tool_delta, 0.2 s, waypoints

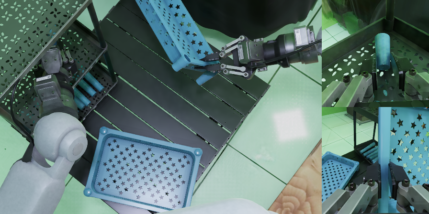R 82 1013 328, -92 38 -4, -10 -14 98, 12. L -248 1063 402, -19 51 84, 97 0 23, 18. Camera 1334, 0 97 23, 100 0 0

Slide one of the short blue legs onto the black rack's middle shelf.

R500500500500500500488 L507502490499500500514
